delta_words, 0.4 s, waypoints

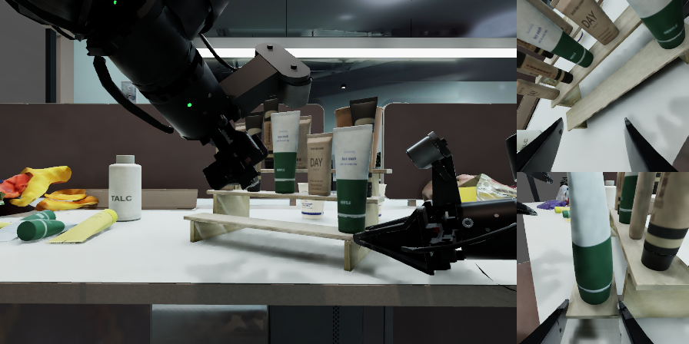R 136 77 353, -82 17 55, 56 1 83, 49. L -23 -9 351, 36 50 79, 44 65 -61, 56. Camera 116, 0 0 100, 100 0 0

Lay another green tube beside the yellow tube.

R close 7 L right 57 up 17 near 27 tipnear 2 ccw 8 tipright 28 close 1
